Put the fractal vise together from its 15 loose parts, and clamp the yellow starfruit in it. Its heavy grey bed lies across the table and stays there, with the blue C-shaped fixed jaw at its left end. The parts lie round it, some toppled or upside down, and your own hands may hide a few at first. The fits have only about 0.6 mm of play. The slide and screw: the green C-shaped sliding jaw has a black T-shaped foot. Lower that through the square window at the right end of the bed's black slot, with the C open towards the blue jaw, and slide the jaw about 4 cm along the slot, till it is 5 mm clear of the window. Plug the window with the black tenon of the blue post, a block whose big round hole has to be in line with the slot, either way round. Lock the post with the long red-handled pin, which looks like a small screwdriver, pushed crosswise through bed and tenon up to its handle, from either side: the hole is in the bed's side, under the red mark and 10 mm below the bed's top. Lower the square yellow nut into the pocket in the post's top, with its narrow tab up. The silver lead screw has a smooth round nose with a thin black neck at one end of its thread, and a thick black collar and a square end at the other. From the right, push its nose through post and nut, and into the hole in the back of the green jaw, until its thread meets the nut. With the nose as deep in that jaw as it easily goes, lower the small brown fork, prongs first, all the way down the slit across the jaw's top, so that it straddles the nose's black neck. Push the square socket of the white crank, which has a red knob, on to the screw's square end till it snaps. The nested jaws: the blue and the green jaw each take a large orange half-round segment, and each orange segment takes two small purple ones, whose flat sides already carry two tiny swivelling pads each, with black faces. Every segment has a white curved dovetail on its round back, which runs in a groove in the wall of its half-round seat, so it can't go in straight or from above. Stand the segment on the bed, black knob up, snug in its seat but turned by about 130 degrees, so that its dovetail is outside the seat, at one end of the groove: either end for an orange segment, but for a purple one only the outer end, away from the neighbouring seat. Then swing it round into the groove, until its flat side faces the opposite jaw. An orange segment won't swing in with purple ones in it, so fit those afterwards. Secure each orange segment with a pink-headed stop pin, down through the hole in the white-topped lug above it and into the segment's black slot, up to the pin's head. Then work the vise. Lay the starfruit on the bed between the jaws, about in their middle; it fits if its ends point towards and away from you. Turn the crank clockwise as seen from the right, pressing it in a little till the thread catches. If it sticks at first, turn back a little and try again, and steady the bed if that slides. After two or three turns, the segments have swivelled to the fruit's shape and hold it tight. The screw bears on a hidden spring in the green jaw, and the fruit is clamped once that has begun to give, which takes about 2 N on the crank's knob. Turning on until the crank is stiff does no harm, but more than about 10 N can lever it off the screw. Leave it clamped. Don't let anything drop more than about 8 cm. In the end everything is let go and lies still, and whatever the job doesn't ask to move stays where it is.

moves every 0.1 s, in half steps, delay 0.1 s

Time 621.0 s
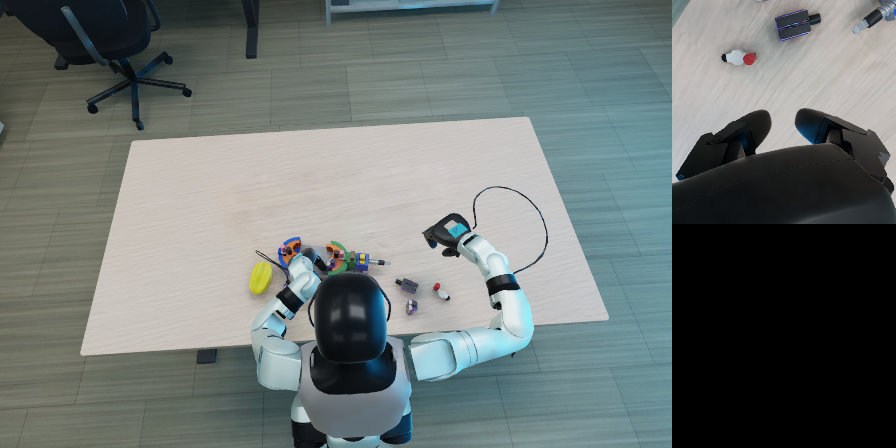C561 R565731359499600500426499567020e584695300 L486759352559575472488543589058e454726309

L508500497
L506500499
L506500501
L504500502e511508495
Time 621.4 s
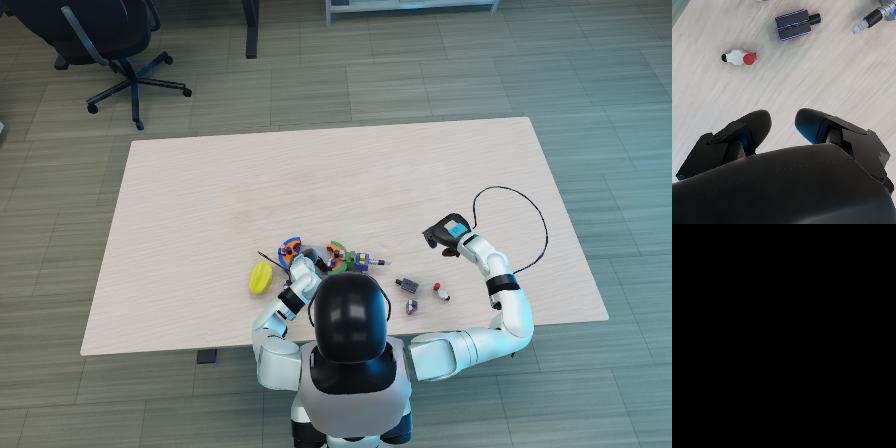C561 R565731359499600500426499567020e584695300 L486760351559576472487543589058e454726309

Le511506495
hold
hold
hold
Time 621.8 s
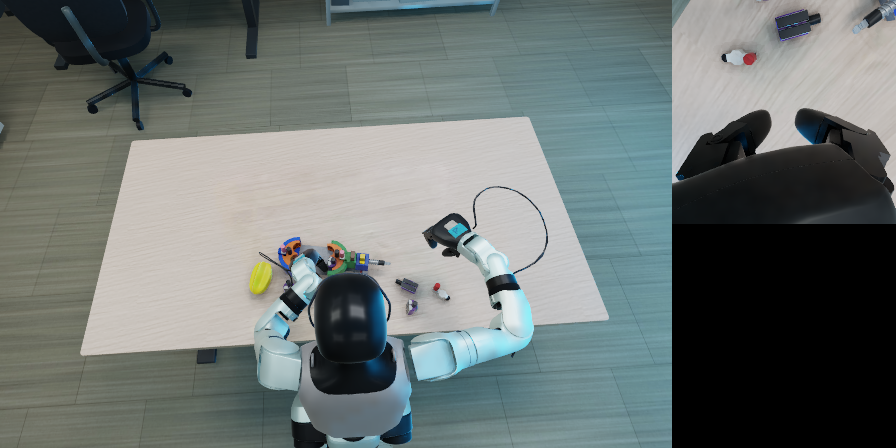C561 R565731359499600500426499567020e584695300 L487760351559576472487543589058e456727308

hold
L497498502
L492498503
L489492502
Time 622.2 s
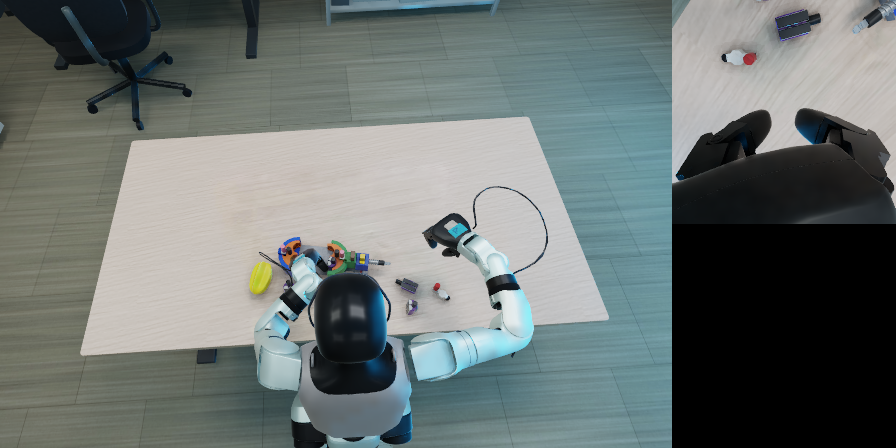C561 R565731359499600500426499567020e584695300 L487760351558576472487543589058e455727308

L485486502
L484472501
L484462501500498500500
L483464499504506502500
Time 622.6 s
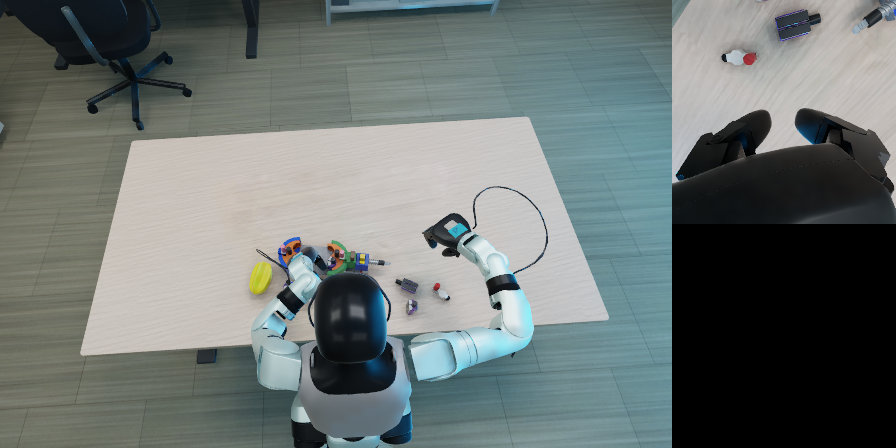C561 R565731359499600500426499567020e584695300 L486756351559576472489542590058e453726309

L477474498508514505500
L473488498512522509500
L472496496514528508500e474506474
L467502497517530508470e473508467
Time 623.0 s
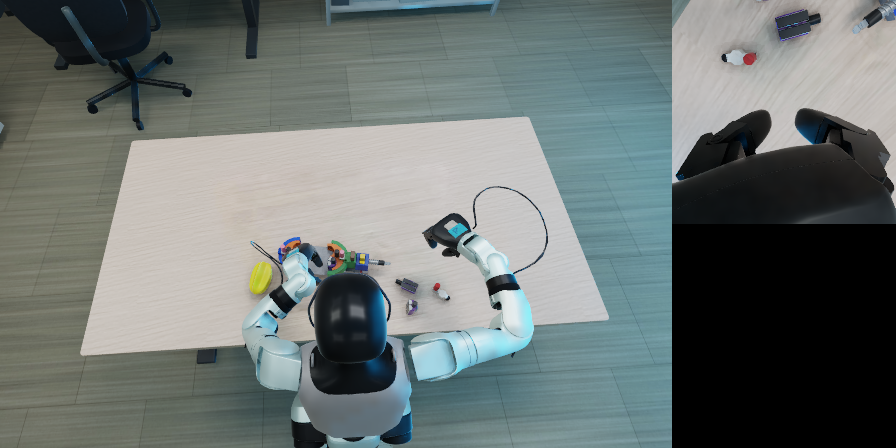C561 R565731359499600500426499567020e584695300 L482752351553579469497538593058e449723308

L463496502522530510470
L460494504522532510477
L465496500521534508489
L467498499519532507500
